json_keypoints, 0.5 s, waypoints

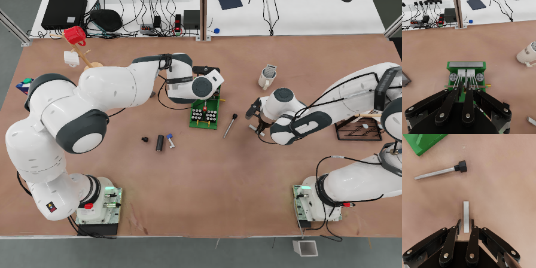R 316 -287 31, 1 0 -100, 79 -62 1, 30. L 492 0 149, 52 -7 -85, -11 -99 1, 15. Camera -88 20 1054, 35 1 -94, 0 -100 -1
{"right": {"points": [315.5, -286.8, 150.6, 296.5, -271.3, 30.5, 336.0, -302.5, 30.7]}, "left": {"points": [429.6, 8.1, 251.6, 490.1, -17.2, 149.6, 493.9, 17.8, 149.2]}}

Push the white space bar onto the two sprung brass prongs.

{"right": {"points": [321.6, -278.6, 136.3, 302.3, -263.7, 16.3, 340.9, -294.9, 16.4]}, "left": {"points": [429.5, 8.2, 251.5, 490.0, -17.1, 149.5, 493.9, 17.9, 149.1]}}
